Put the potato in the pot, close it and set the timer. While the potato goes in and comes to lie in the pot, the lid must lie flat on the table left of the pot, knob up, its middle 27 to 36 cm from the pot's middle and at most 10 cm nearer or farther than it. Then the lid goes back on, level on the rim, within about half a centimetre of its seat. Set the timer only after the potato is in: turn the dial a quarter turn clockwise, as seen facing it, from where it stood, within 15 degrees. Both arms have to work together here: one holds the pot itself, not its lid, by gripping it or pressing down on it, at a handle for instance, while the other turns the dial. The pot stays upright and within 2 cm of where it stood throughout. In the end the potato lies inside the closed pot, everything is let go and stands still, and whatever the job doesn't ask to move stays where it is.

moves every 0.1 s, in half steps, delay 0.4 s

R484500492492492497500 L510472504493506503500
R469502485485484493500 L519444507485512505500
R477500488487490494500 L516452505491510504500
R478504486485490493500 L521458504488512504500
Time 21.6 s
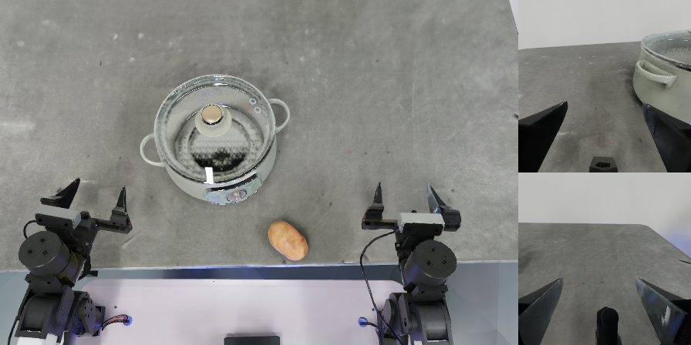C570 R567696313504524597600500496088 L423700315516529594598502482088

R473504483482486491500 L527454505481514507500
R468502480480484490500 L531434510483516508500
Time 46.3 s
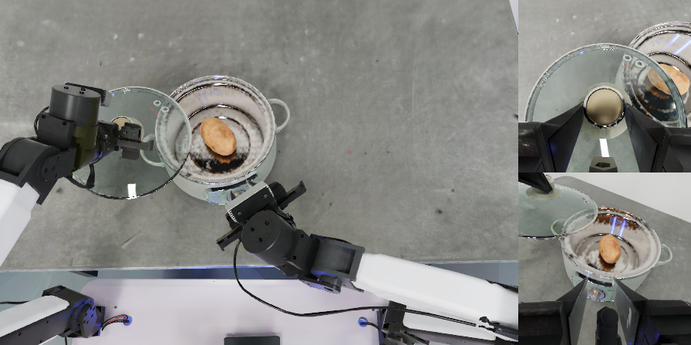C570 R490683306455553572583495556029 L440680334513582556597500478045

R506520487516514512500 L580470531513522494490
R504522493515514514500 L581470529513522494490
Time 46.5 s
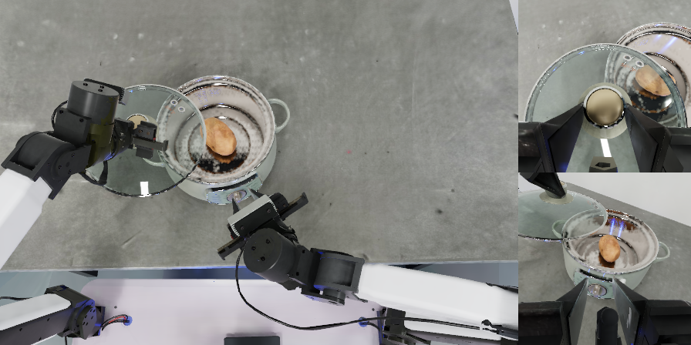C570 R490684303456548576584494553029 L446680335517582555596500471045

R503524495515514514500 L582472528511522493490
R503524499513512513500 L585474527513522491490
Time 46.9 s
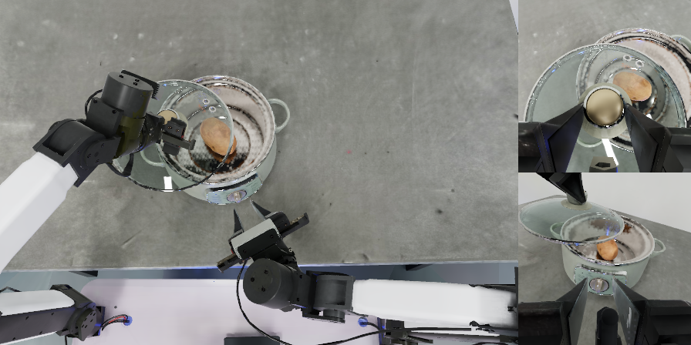C570 R491688299459538583588494547029 L460680337524582553591500458045

R500526507512510510500 L552498523513514491490
R499524509512508510500 L531498522511506493490
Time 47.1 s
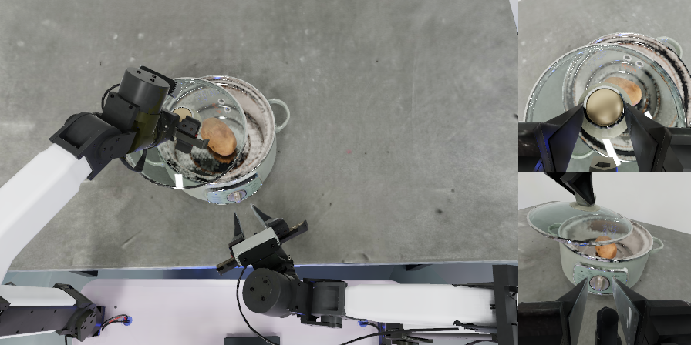C570 R491690298460533586590495543029 L466680338527582551588501452045

R501526510511508509500 L521496520509502494490
R503524511511508509500 L516490520510500492490
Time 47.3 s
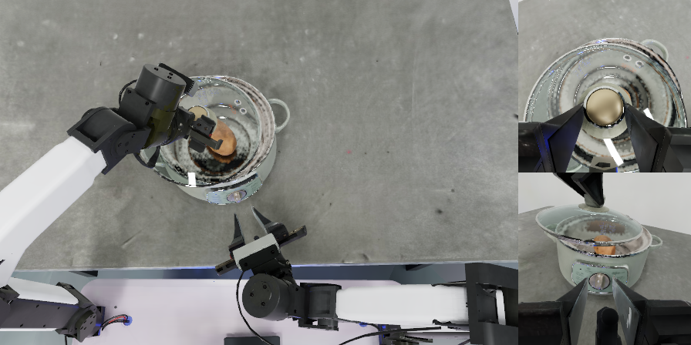C570 R491694299462529588591496540029 L473681339531581549584500446045

R503522511509508508500 L514490518510500492490
R504516509508506505500 L514492518510500492490
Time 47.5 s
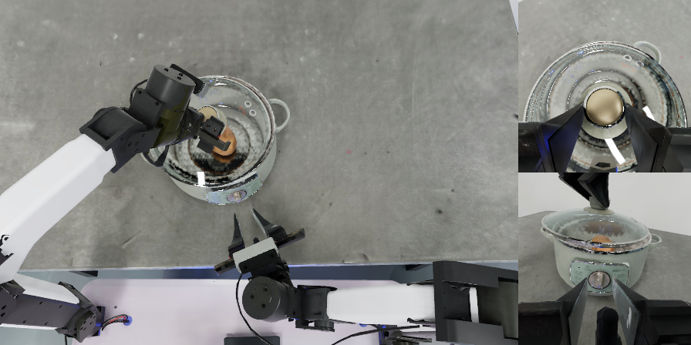C570 R491697299464524590593497538029 L476683340533581548582500443045

R503512507507506504500 L512496515509500494490
R504512505505504503500 L508498510505500496490
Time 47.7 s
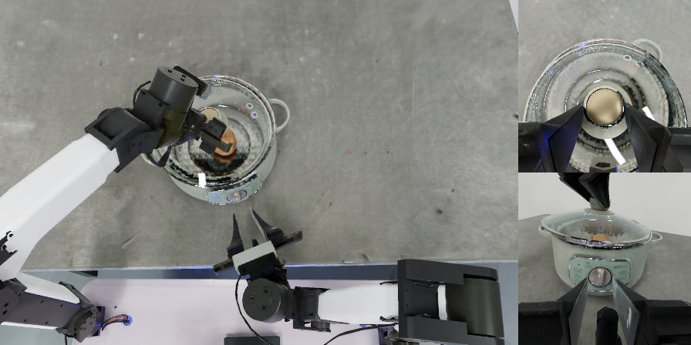C570 R490700300465520591593498536029 L476685340533581548582500443045

R506514506505504503500 L506500506
R506514506505504503500 L505500503
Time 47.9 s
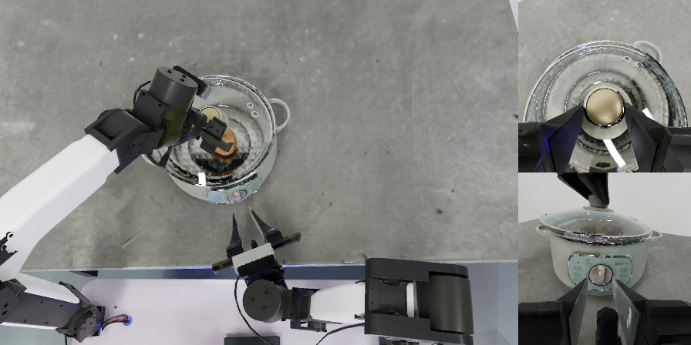C570 R490702301466517593594499534029 L477684341534580549582500443045

R506510506503504502500 L503498502
R505504503 L505498503
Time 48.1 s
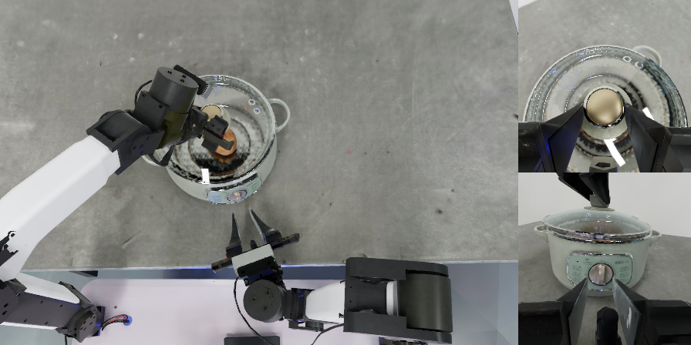C570 R490703301467515593594499533029 L477684342535579551582500443045

R505502503 L505500503
R503502502 L505500503504502498520
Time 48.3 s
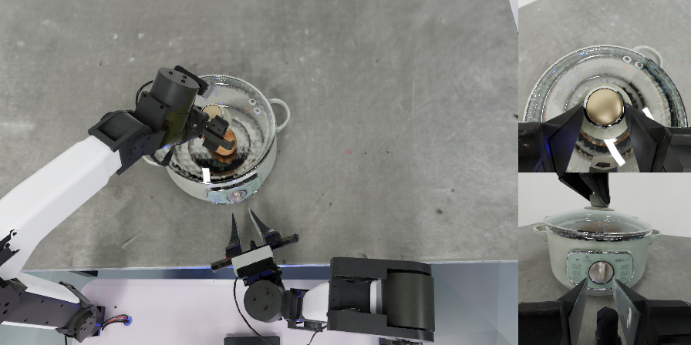C570 R489704301468513594595500532029 L477685342535579551582500443045

R503502502 L507500504504502498520
R504502500 L507498504503502499518
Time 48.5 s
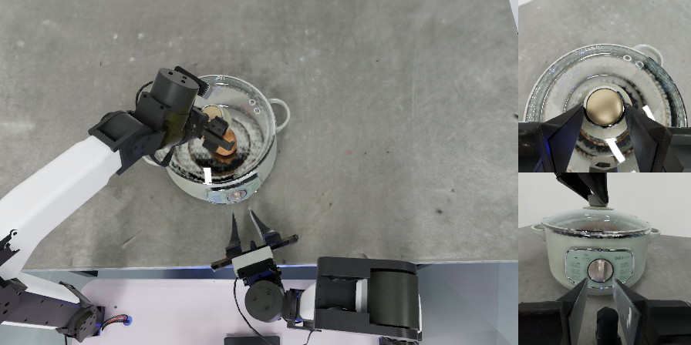C570 R490705302469512594595500532029 L477686342535579551582500443045

R504502500
R504504500
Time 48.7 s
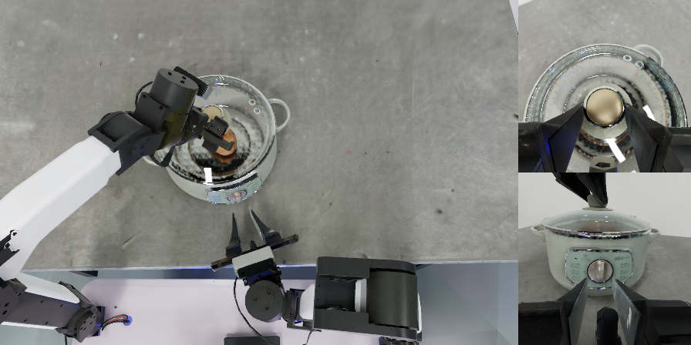C570 R490705302469512594595501531029 L477686342536579551582499443046

R502504501
R502502501
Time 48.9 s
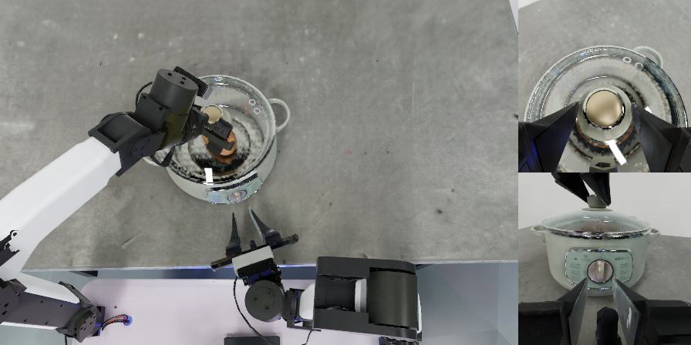C570 R490705302469512594595501531029 L478685342536578552582500443063

hold
hold
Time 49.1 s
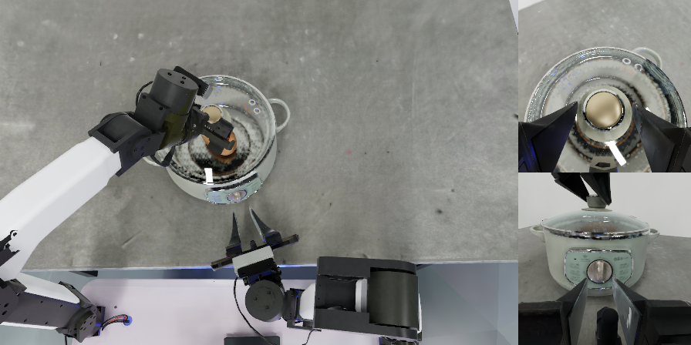C570 R490705302469512594595501531029 L478685343536577552582500443064

hold
hold
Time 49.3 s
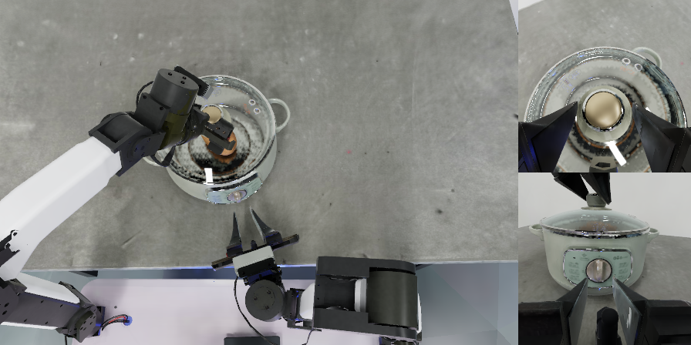C570 R490705302469512594595500531029 L478685343536578552582500443064

L492484490
L485466479
L467452470497494501500
L455452467494490501500
L439482476488480504461
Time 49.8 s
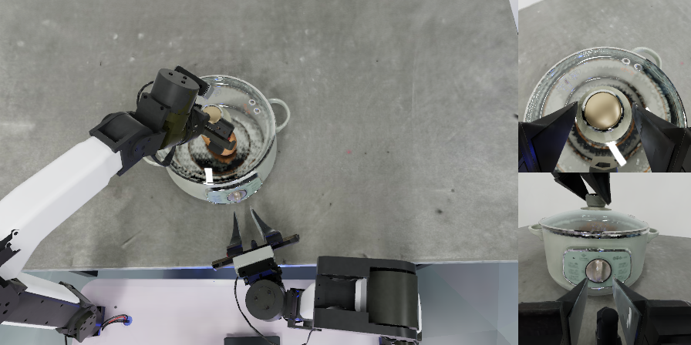C570 R490705302469512594595500531029 L478685342536578551582500443064

L432510488484470507461
L429526493481466507473
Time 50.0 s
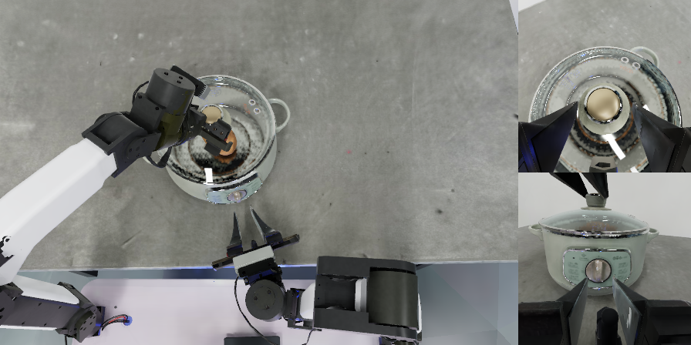C570 R490705302469512594595500531029 L476682340536578551582500443064

L429524493481466507493
L427522492481466507500
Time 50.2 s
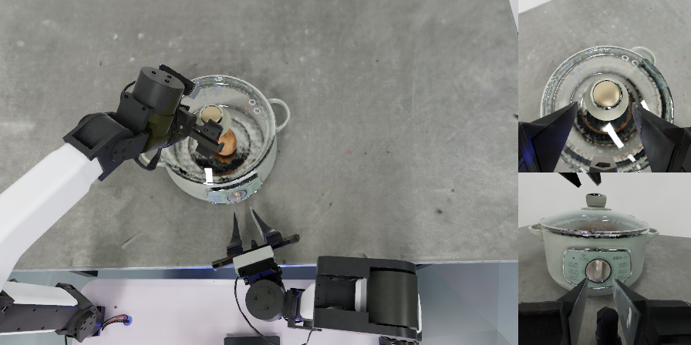C570 R490705302469512594595500531029 L473677338535579551583499445058

L429522493481468507500
L430520494484468507500
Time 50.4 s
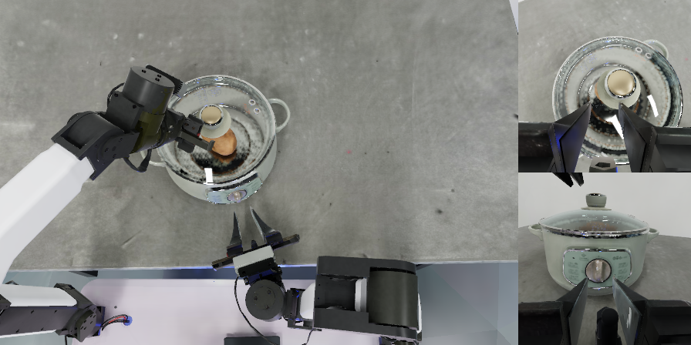C570 R490705302469512594595500531029 L466679337528582550588498453029

L430522494484466507500
L435532495484468507500
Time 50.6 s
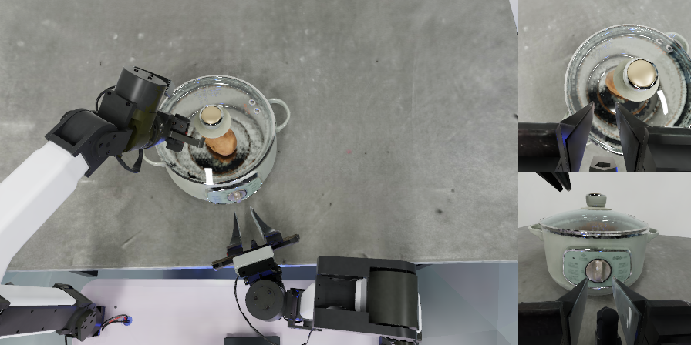C570 R490705302469512594595500531029 L460681336521586547593498462025

L440542493484472507500
R497502508 L460554496490482505500
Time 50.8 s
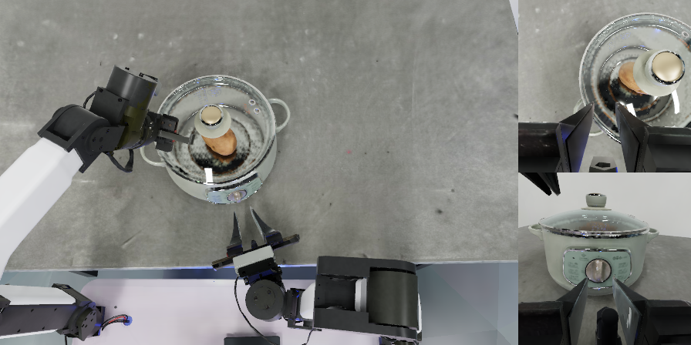C570 R490705302469512594595500531029 L454683336515588544596498471025

R494504517 L477562500494490501500
R490504524 L491554504
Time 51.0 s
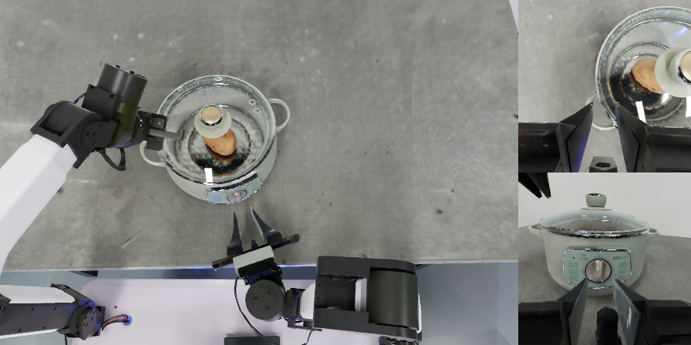C570 R490705302469512594595500531029 L448685335509591541598499481025

R487502525 L498542506
R488502523 L501528506
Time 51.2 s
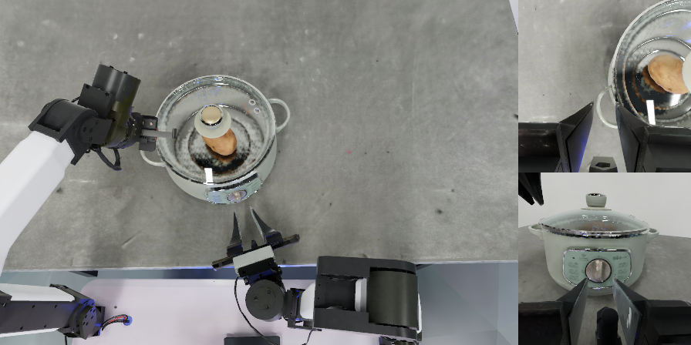C570 R490705302469512594595500531029 L443689335505593537599500488025

R488502519 L501522503
R491500514 L499516502
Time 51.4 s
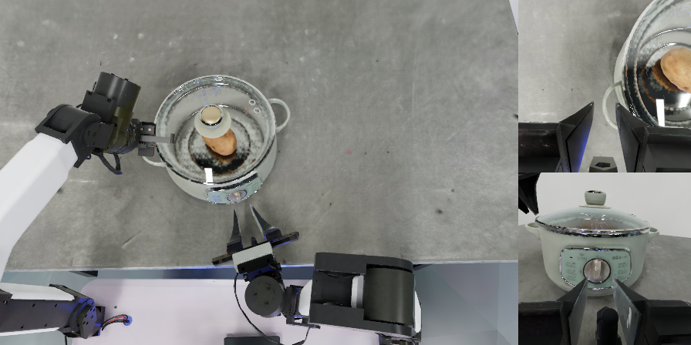C570 R490706304470513595595499530029 L441695334503594535600501491025

R493498507 L497512501
R495496504501500503480 L497506501500498500476
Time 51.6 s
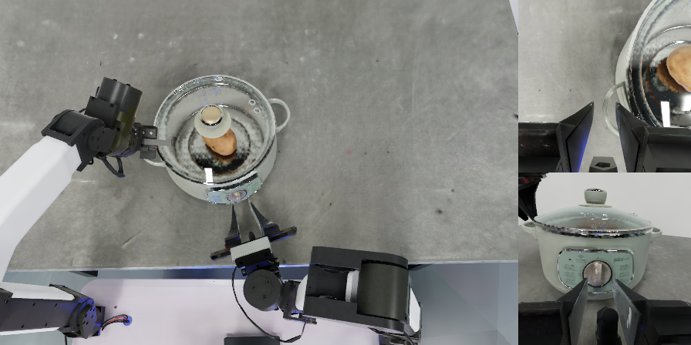C570 R489707307470513595595499530029 L441699335503593536600500491025

R496498502502500501480 L498502499500498500476
R497498501502500501489 L498502499500498500488
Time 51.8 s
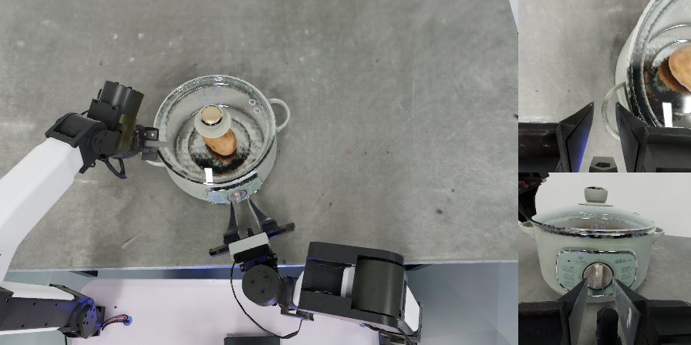C570 R488707308470513594595499531029 L441700335503593536600500491025

R499496502502502501494 L497502501501498503492
R499498502502502501494 L497502501501498503492
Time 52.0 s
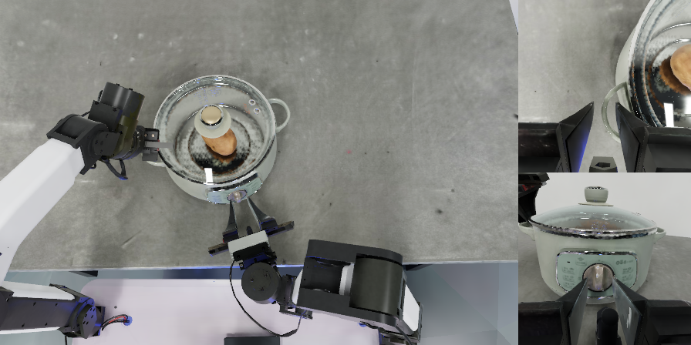C570 R488707309470513594595499531024 L441701335503593536600500491019

R499498502502502501494 L496502500501498503492
R499498502491504530490
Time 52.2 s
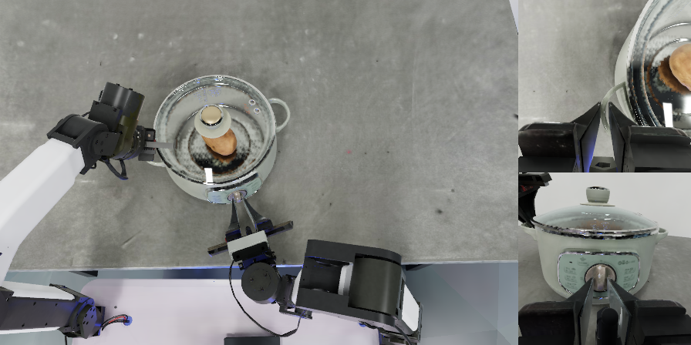C570 R488707309469512594595499531016 L441701335504593536600499491009

R499498502481506557490
R499498502471512591490
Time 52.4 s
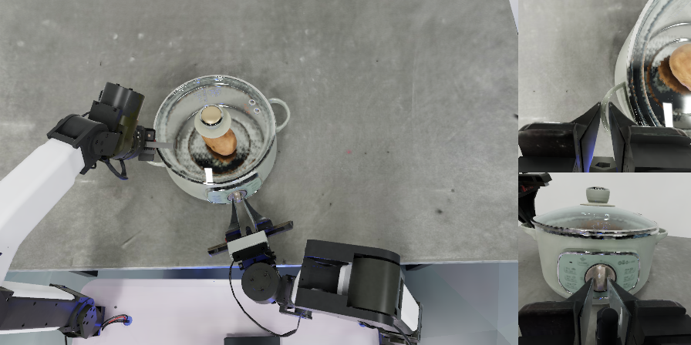C570 R488707309469512594595499531016 L441701335504593536600500491009

R502498501466514611490
R502498501463516623490
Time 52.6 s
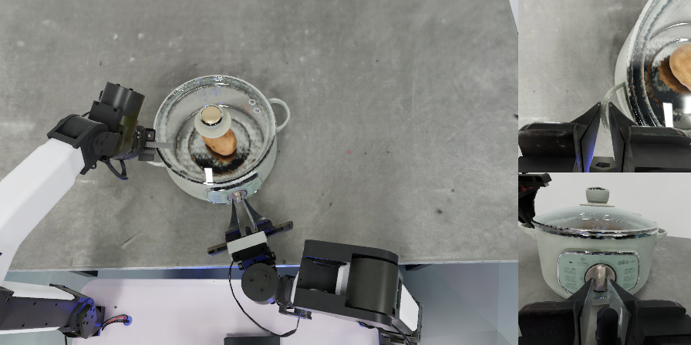C570 R488707309469512594595501531016 L441701335504593536600500491009

R501498503462516625490
R502498501462516625490
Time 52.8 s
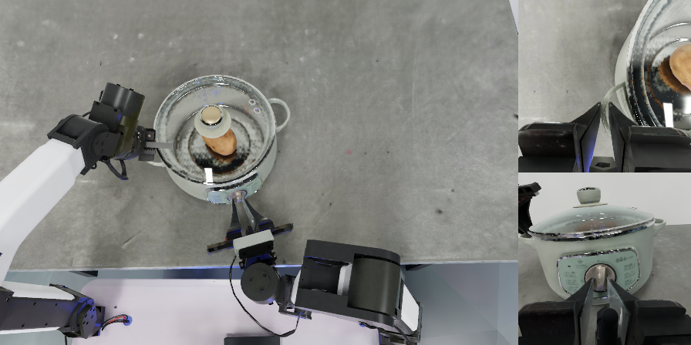C570 R488707309470512594594521528016 L441701335503593536600500491009

R502500501461516622490
R502500501471512595490
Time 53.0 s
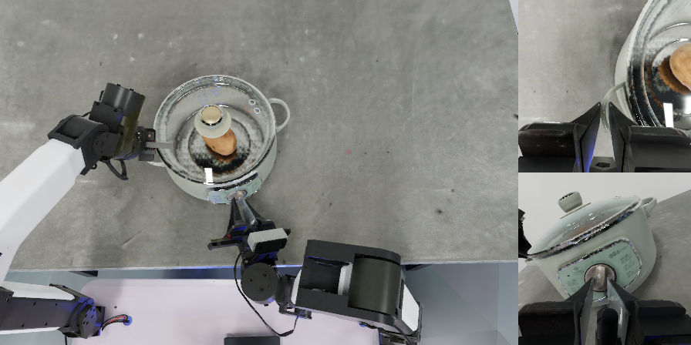C570 R488707309470512595582554519016 L441701335503593536600500491009

R502500501479508567490
R502500501488504537490
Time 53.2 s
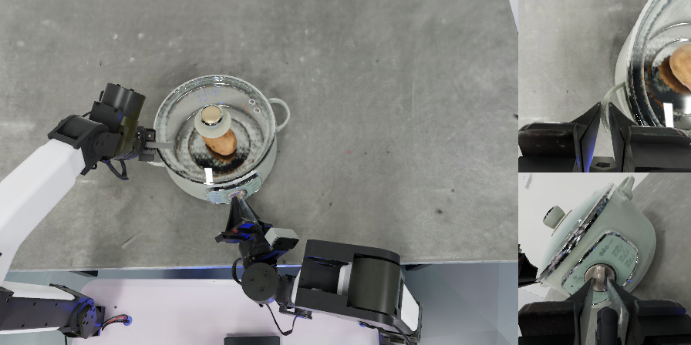C570 R488707309470512595557582508016 L441701335503593536600500491009

R502502501493502519490
R502502501497500508515 L498500499500500500514
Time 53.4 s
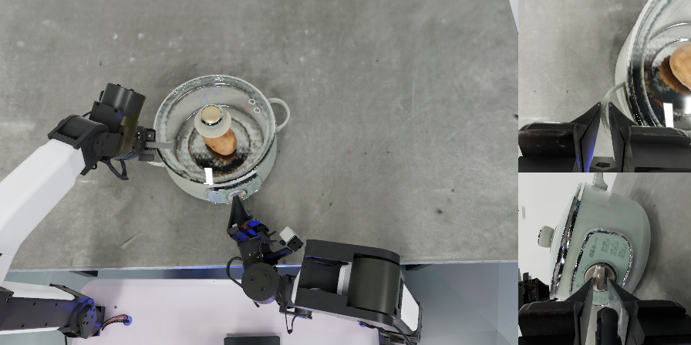C570 R488707309470512595525597495016 L441701335503593536600500491009

R502502501499500502515 L498500499500500500514
R500502500500500500512 L500500500500500500512
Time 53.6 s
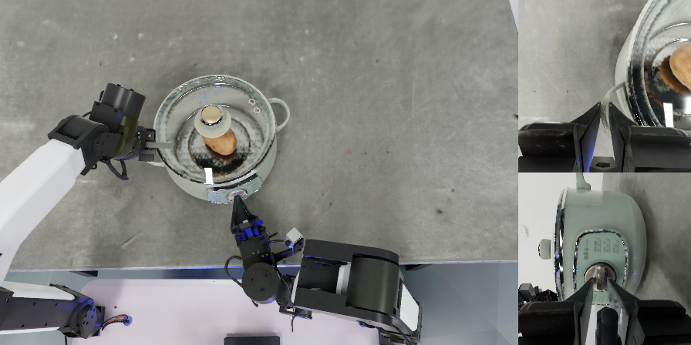C570 R488707309470512595507599489016 L441701335503593536600500491009

L509496501
L510496499499504494500
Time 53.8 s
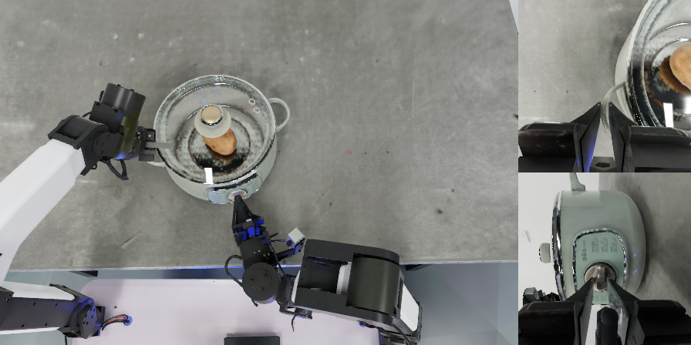C570 R488707309470512595502599488017 L441702335503593536600500492010

L510496499499504494500
L507498500
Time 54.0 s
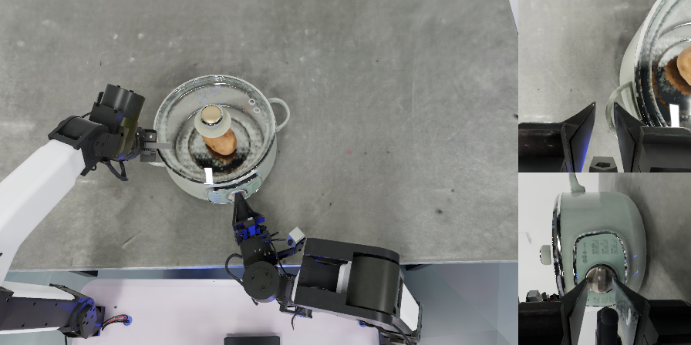C570 R488707310470512595501599488029 L440702335500593536600502494022

R503500488 L503488495
R507498478 L501476491
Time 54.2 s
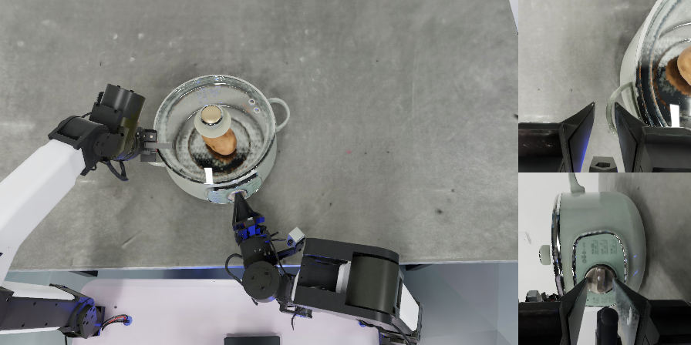C570 R488707310471512595501599488030 L440702335500593536600502494023

R515482465 L500454481
R520468456 L498436473
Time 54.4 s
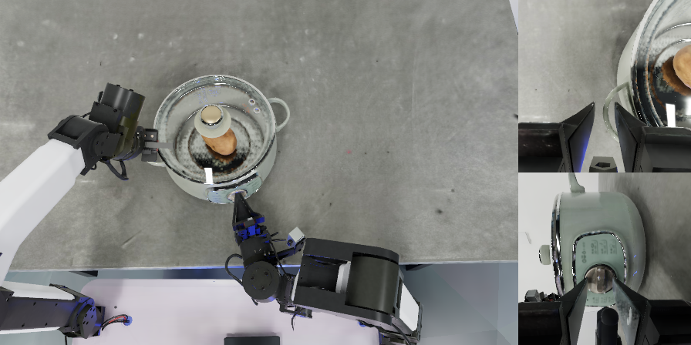C570 R488707310470512595502599488030 L441702335502593536600500493023

R522450454500504500526 L498424466500500500533
R522442457499504497526 L496424462499500502533
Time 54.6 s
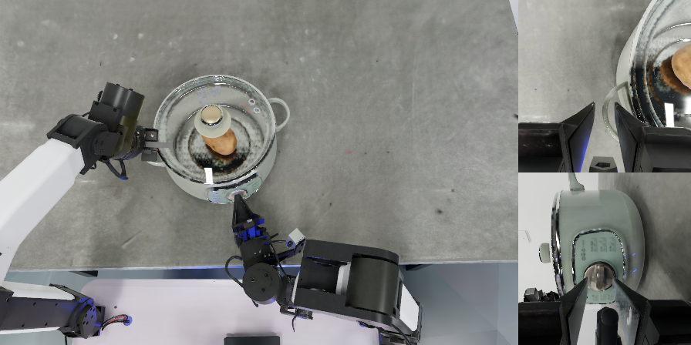C570 R488707308469512594502599488030 L441701334503593536600500493023

R519440467500504496514 L494432465499498502520
R517444477500504493500 L493438470
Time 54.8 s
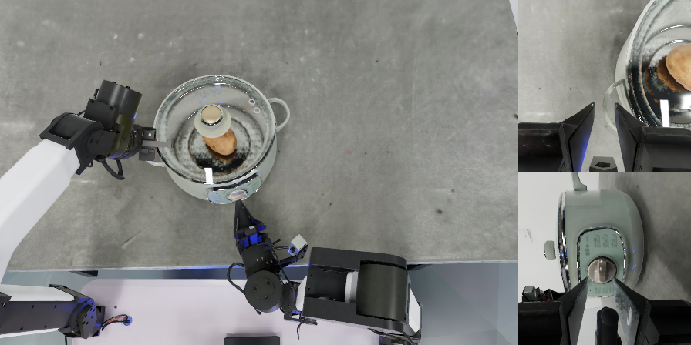C570 R489705304469512594501599488030 L441696333503593536600500492023

R509468489500502496500 L494464480
R507490497 L496488488
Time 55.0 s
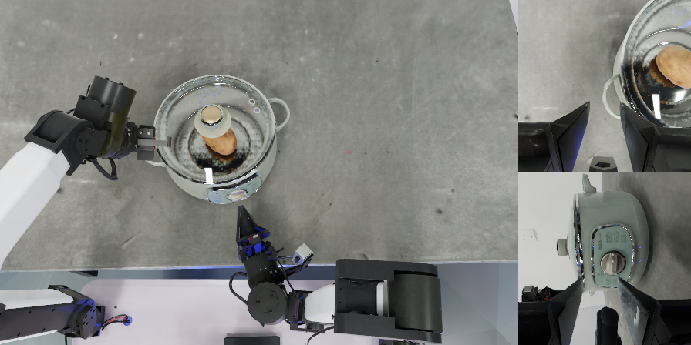C570 R490699300468511594499599488047 L441688330504593537600499491043

L496502495
hold
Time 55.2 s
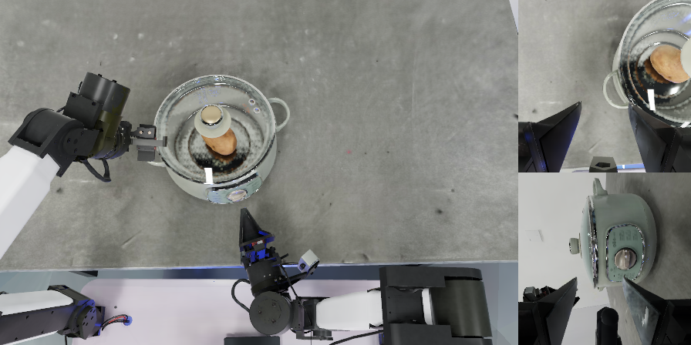C570 R492692297469512594499599488055 L441681328504593537600499491055

hold
hold
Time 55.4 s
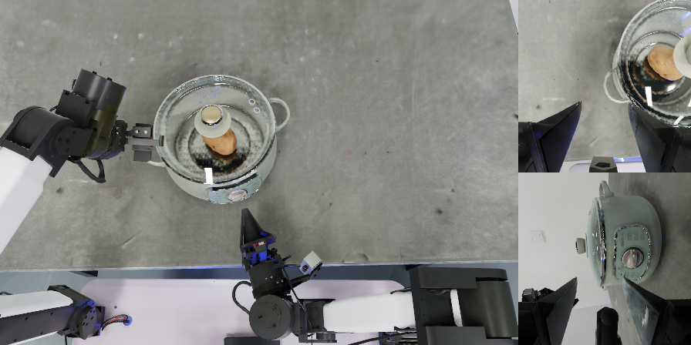C570 R493690296469512594500599487055 L441678326503593537600500492055

hold
hold
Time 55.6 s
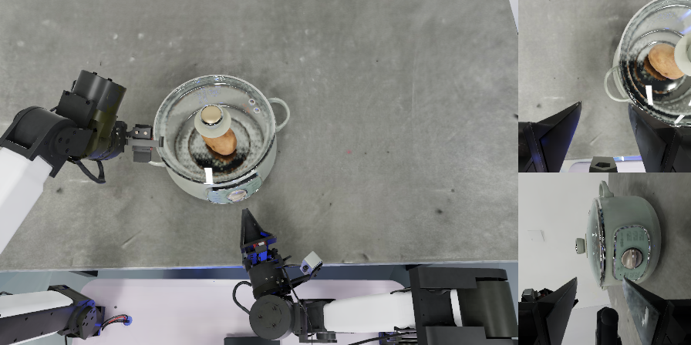C570 R493690296469512594500599487055 L441678326503593536600500492055

hold
hold
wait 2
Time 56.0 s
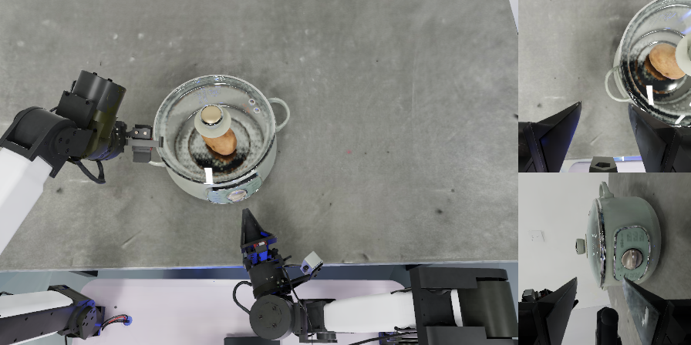C570 R493690296470512595500599488055 L440678326503593536600500492055

hold
hold
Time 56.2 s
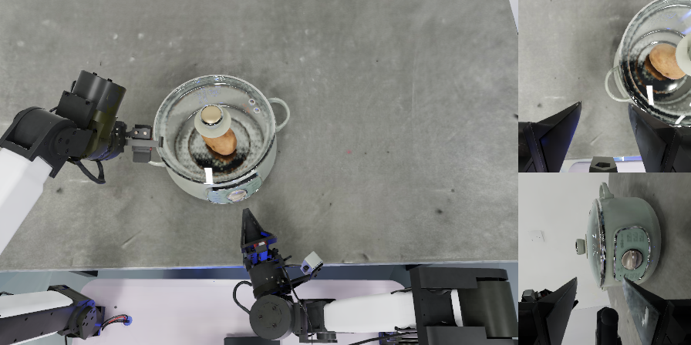C570 R493690296470512595500599488055 L440678326503593537600500492055

hold
hold
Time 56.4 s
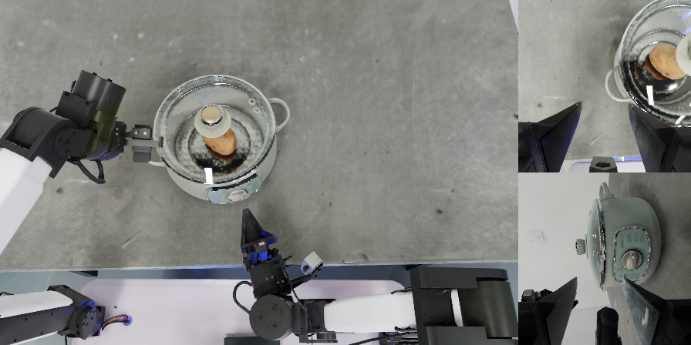C570 R493690296470512595501599488055 L440678326503593537600500492055

done
